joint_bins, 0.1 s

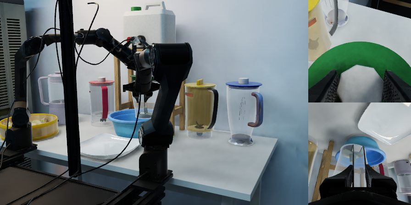R joints 43 52 -37 -13 35 17, 207 -127 214, 58 41 -70, -57 82 1, 23. L joints -44 95 -94 -32 46 39, 284 -100 315, 27 -75 -61, -94 -34 0, 40. Camera -817 -725 421, 87 46 -18, 47 -88 -1

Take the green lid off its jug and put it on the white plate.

128 128 128 128 128 128 0 132 122 132 128 131 128 0
